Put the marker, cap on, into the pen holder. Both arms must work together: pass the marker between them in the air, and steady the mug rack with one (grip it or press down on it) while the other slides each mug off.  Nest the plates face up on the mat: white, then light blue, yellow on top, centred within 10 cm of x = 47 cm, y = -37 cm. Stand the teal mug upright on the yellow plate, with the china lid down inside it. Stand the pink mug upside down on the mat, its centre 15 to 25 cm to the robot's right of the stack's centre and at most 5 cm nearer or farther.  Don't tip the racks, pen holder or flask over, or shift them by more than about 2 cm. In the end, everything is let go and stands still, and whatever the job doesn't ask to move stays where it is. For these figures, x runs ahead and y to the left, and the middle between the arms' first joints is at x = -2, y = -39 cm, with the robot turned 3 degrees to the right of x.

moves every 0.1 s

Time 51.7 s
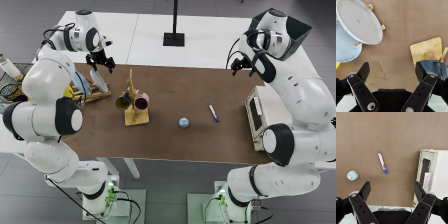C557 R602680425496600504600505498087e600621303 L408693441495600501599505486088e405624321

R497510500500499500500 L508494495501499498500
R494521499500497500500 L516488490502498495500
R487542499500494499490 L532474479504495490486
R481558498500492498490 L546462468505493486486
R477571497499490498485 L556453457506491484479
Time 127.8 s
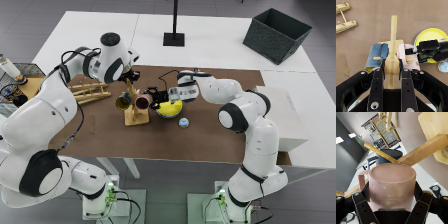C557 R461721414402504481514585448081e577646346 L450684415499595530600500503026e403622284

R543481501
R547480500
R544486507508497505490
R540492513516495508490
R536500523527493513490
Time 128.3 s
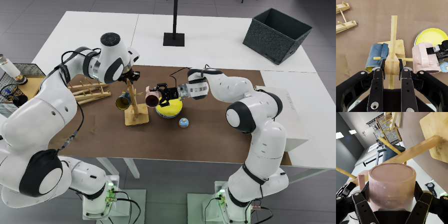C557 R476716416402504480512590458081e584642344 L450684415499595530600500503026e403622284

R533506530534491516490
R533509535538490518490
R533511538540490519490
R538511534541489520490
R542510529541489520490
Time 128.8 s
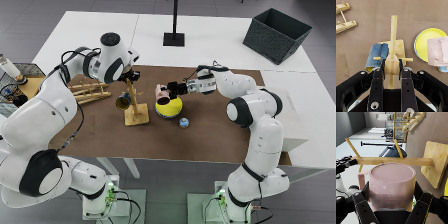C557 R491718425404501471498600508081e588648351 L450684415499595530600500503026e403622284

R549507521542489520490
R555504515542489520490
R560503508542489520490
R563503504542489520490
R564509503542489519490
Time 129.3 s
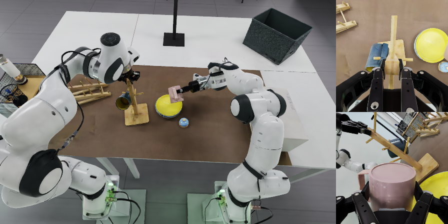C557 R512720427408501461477579557081e596652356 L450684415499595530600500503026e403622284

R563514503542489519490
R561525506543489519490
R559535508543489520490
R555546511542488520490
R553554513541488520490
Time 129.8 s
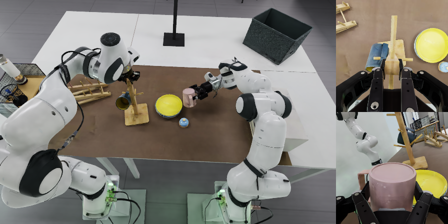C557 R535729426412510454459532585081e603657359 L450684415499595530600500503026e403622284

R543550514534489517490
R535542513527491515490
R521526510517493511490
R512514507509494507490
R506506505505495504490
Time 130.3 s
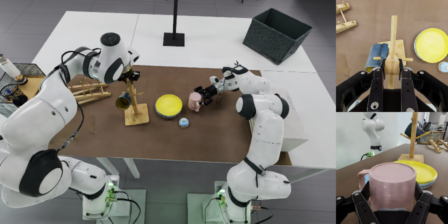C557 R545742429413514452452503588081e607665364 L450684415499595530600500503026e403622284

R503502503503496503490
R503502502502496503490
R503502501501497503490
R502503502500497502490
R502504503
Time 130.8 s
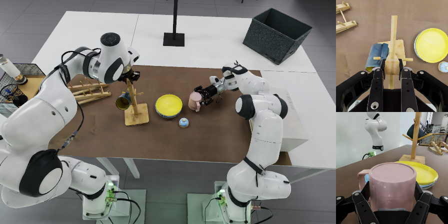C557 R545742429414512450449501586081e607667365 L450684415499595530600500503026e403622284

R501502503
R501501502
hold
hold
hold
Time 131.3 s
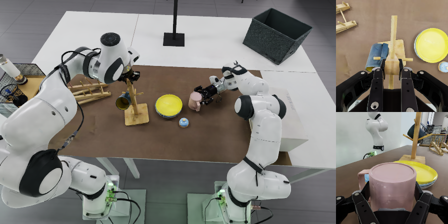C557 R546742430415512449449500586081e607670366 L450684415499595530600500503026e403622284

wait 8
R500498499
hold
hold
hold
hold
hold
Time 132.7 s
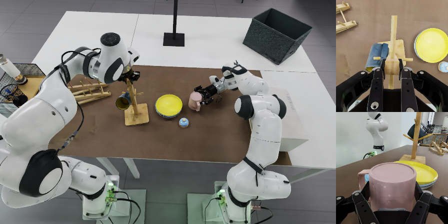C557 R546742429415512449448500586081e607669366 L450684415499595530600500503026e403622284

hold
hold
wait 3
R498507501
R498513501
R498517501
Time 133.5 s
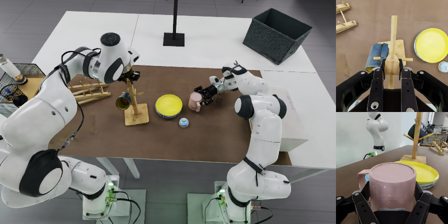C557 R546743429415512449448501586081e607669366 L450684415499595530600500503026e403622284

R498520502
R498518503
R498515503
R498512504
R498510504
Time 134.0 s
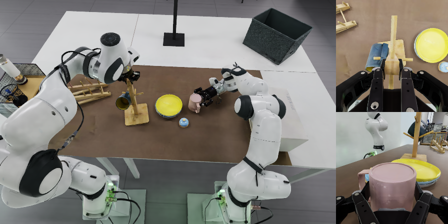C557 R545745428415512449449502586081e607670366 L450684415499595530600500503026e403622284

R498509504503500500514
R498509504503500500506
R498508504502500501506
R499506503
R508503509
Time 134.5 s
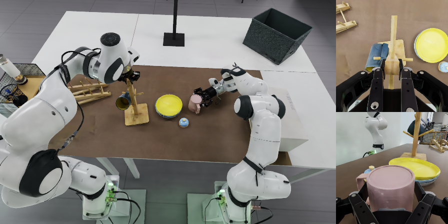C557 R545747429415512449449501586087e607671366 L450684415499595530600500503026e403622284

R517500515
R529492521
R539485525
R537476520500501500500
R530470513500502498500
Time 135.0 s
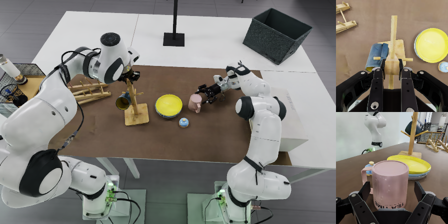C557 R554745436414515452451497587087e610673367 L450684415499595530600500503026e403622284

R508462495502506494490
R498465487501505494490
R482456472504510490493
R469448458508515486492
R459439445511521483492
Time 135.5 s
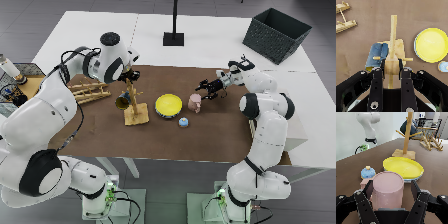C557 R551733436412526461459494591073e608657357 L450684415499595530600500503026e403622284

R455431433514524481483
R455433417513525480490
R455443404511527480483
R455453397510528480491
R452467398511529480485
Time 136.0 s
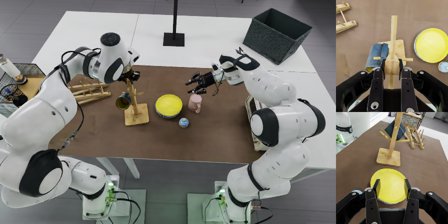C557 R528706423415552494481479596051e597626318 L450684415499595530600500503026e403622284

R451475406513529479493
R447482424517529479489
R443486438518528480495
R438496452519526481494
R435506463519524482500
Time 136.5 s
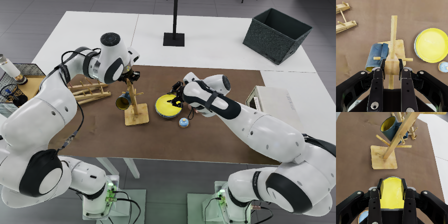C557 R499698399436570532501458591038e591622279 L450684415499595530600500503026e403622284

R440515478517521483500
R456518490512516489500
R462518500510515492500
R472518507507513494500
R461518507509514493500
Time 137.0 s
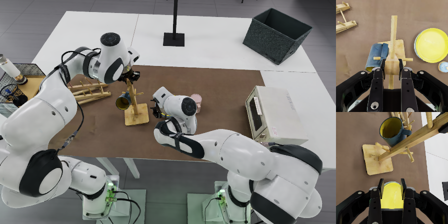C557 R479702393454571553506442582037e577626274 L450684415499595530600500503026e403622284

R468517506507512493500
R456523503511514490500
R447530502514516486500
R436537502517519483500
R433544504519521480500
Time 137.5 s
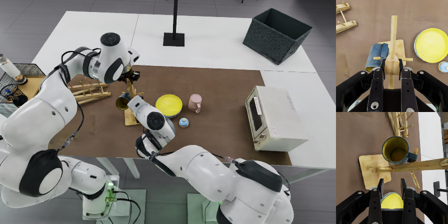C557 R455706389466568565505433574037e555640266 L450684415499595530600500503026e403622284

R432548508521523480500
R445544514520521483500
R457538518517518486500
R477527522512514491500
R492517522507510496500
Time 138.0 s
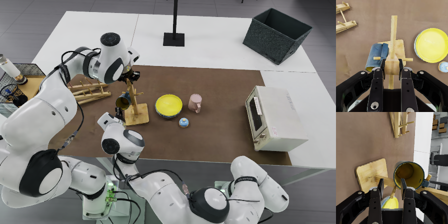C557 R435717388488558580501419559037e532670258 L450684415499595530600500503026e403622284

R502509520503508499500
R508507517500507500500
R510506514499507500500
R510507513499507500500
R508506511499506500500
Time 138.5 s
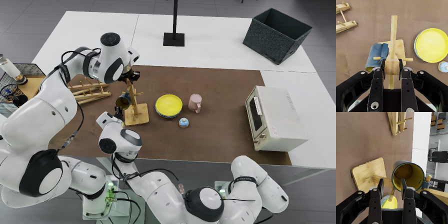C557 R435718391492557582503418558037e530674260 L450684415499595530600500503026e403622284

R505505508500504500500
R502504504
R500504500
R499503498
R499502498
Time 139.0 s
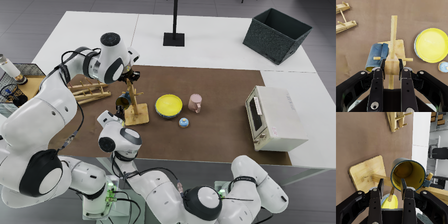C557 R436719393494557582505418557037e529675261 L450684415499595530600500503026e403622284

R499501498
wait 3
R500505507
R499510514
R498515522
R496517527
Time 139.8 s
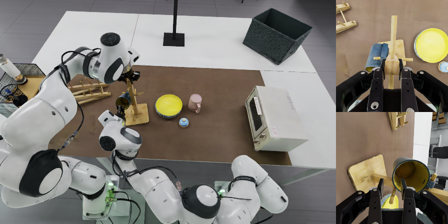C557 R437722395496558582505419558037e528676263 L450684415499595530600500503026e403622284

R494514525
R492511522501497502500
R491506514501497502500
R491503507501497502500
R492500503501497501500
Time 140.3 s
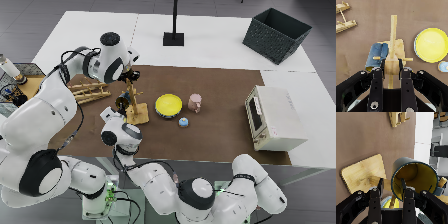C557 R437726401496558581505419558037e526677267 L450684415499595530600500503026e403622284

R492499501501497501500
R493500502501497501500
R495500503501497501500
R496500503501498501463
R497501503501498501463
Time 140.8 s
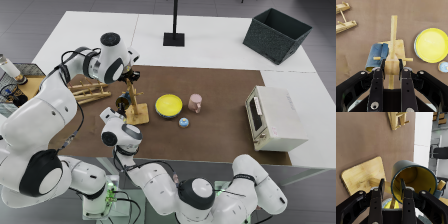C557 R436725401494557582505418558029e525677268 L450684415499595530600500503026e403622284

R498501502500499500466
R499501500500499500475
R500500499500499500485
R500500499500499500492
R500500499500499500492
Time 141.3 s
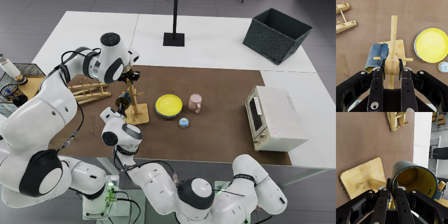C557 R436726402494557582505418557008e525678268 L450684415499595530600500503026e403622284

R500500499500499499492
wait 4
R495494498
R490489497
R478483496
R469479497
R467477497
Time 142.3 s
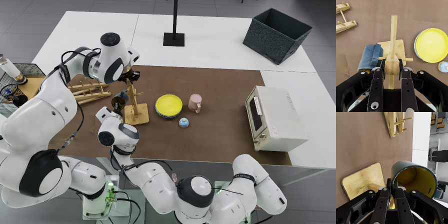C557 R429722401491557582504418557008e525677270 L450684415499595530600500503026e403622284

R467477497499501498492
R483475485496498496492
R498474473492494494492
R517468453487489491492
R532463435481485489492
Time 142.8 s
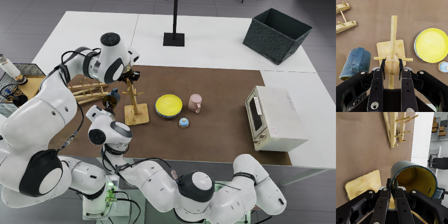C557 R421714395487560579495420560008e527673272 L450684415499595530600500503026e403622284

R555465428475481487492 L500500500500500500524
R574472428471478485492 L500500500500500500524
R594492447469478484492 L500501500500500500524
R605511464469478484492 L500497501501500500516
R609530483471479485492 L501483500502500499508
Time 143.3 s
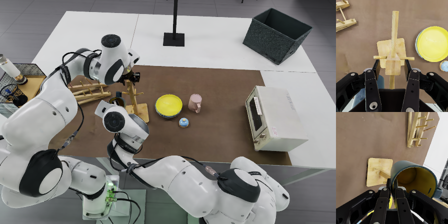C557 R443699378479579558469439573008e548645266 L450686414498596529600501504050e403622283

R606541494473480486492 L502472497
R600548502475480488492 L498461492501500499500
R592550507477480489492 L494454488499500500500
R584551514478480490492 L477458488495500500500
R578551521478481490492 L461466492492501499500
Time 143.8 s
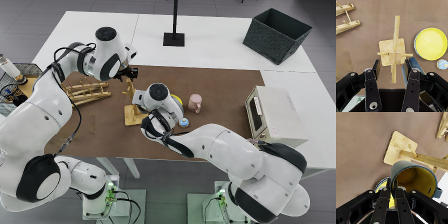C557 R478708386480592534448461576008e572627280 L447675411498595530600500504050e402623281

R571550530479481489492 L440477497488502499500
R565547537479481489492 L427484500485502498500
R555544545479481489492 L422485501484502498500
R546541553478481490492 L422484502483503498500
R536536558478482492492 L427481502484503498500
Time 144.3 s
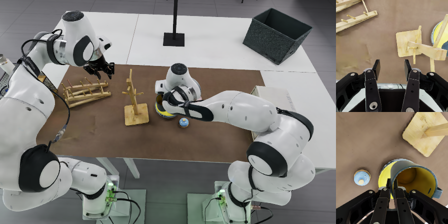C557 R503719405488598513429482568008e585624307 L419670410499599514600500504050e401622283

R530536562477483494492 L431479502484503498500
R521534551480486495492 L445480503487503499500
R513533537483488495492 L458482504489502499500
R502526516488491495492 L476486505492502500500
R497518501492493495492 L488490505495502500500
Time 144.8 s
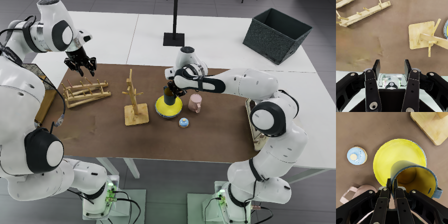C557 R513727425488599495421494561008e598635338 L401666410500600503600500503050e400621291

R496511492495495494492 L495492504496502500500
R498509490497496494492 L497493503497502500500
R501509490498497493492 L497492501
R503511490498497493492 L497492501
R503511492498498495492 L497493502
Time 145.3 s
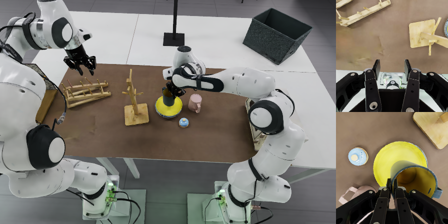C557 R512728423491599492418498558008e597637340 L401665411500600500600500501050e401621294

R501508496498500497492 L497496502
R501505499 L498498502
R501502501
hold
hold
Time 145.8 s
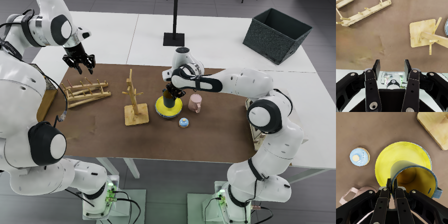C557 R513730423493599490418500557008e597638342 L400664412500600499600500501050e401621296

L501500499
L501500498
L501500498
L501500498
L501500498
L501500498
L501500498
L501500498
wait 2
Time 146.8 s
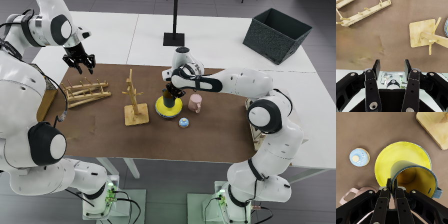C557 R512729423493599490419500558008e597638342 L400664412500600500600500501050e401621296

hold
L500502499
L500502499
L500503499
L500502499
hold
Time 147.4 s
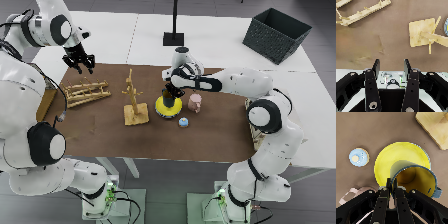C557 R512729423493599490419500558008e597638342 L400664411500600499600500501050e401621295

hold
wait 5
R501510499
R501520498
R500526498
R499529501
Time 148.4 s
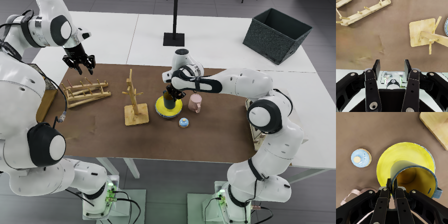C557 R513732421495599489418502558008e597638342 L400664411500600499600500501050e401621295

R496524504
R495518505
R493512506
R493509506
R493508506502500502520
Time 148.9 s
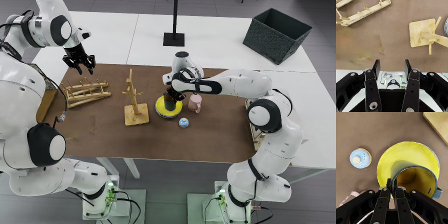C557 R514735421495599489418502558008e597638342 L400664411500600500600500501050e401621295

R493508506502500502520
R494507504501500502520
R496506502500500501511
R498493502
R500479503
